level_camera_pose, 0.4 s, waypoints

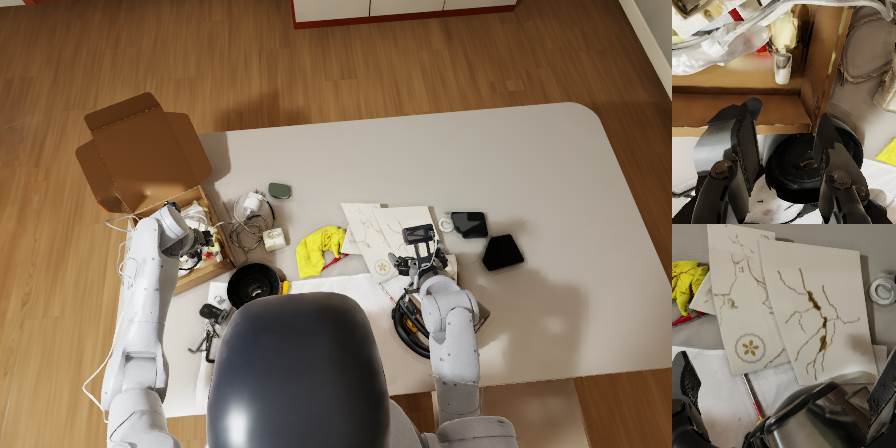R 179 1025 392, -16 60 79, 98 1 19, 121. L -381 1105 433, 8 97 22, 82 -19 53, 34. Camera 1225, -2 91 41, 100 2 0
R545756348484560579598501519121 L405776358508597522582481553034

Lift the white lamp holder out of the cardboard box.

L405785359509598517580483557027
